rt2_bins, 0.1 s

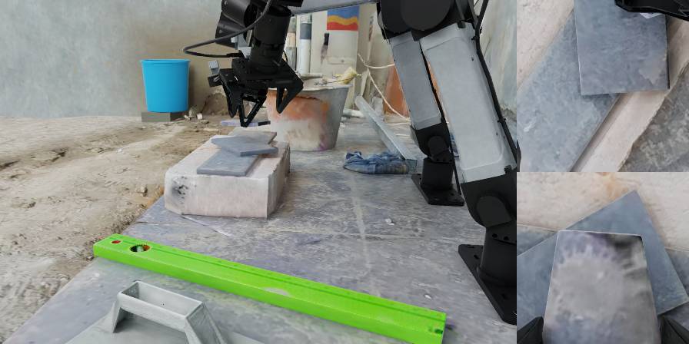R 419 -201 148, 23 5 -97, 14 -99 -2, 64. L 377 -74 189, 22 -38 -90, -84 -54 2, 97. Camera 247 797 305, 14 -95 -27, -99 -14 0

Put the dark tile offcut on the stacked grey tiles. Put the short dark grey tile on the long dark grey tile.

0 128 131 125 128 127 128 194 125 138 130 127 127 128 0
